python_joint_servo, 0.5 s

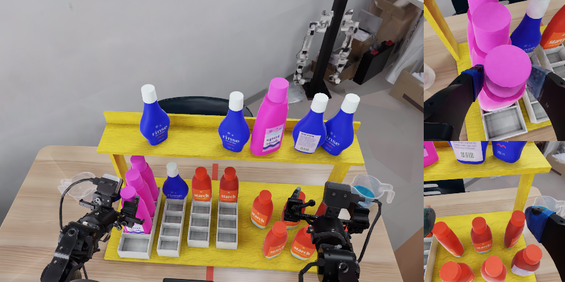R joints -23 39 14 134 37 -25 -27, 318 -248 314, 95 -10 -30, -11 -99 0, 90. L joints 4 -40 -2 107 -40 -7 35, 344 212 219, 83 -23 -51, -27 -96 0, 41. Camera -79 -25 940, 65 4 -76, 5 -100 0
right.servo_j([-0.400, 0.687, 0.244, 2.333, 0.643, -0.442, -0.478])
right.gripper.move(0.090)
left.servo_j([0.069, -0.705, -0.038, 1.873, -0.698, -0.116, 0.602])
left.gripper.move(0.041)

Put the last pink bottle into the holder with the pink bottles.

left.servo_j([0.072, -0.707, -0.037, 1.870, -0.697, -0.118, 0.588])
left.gripper.move(0.067)
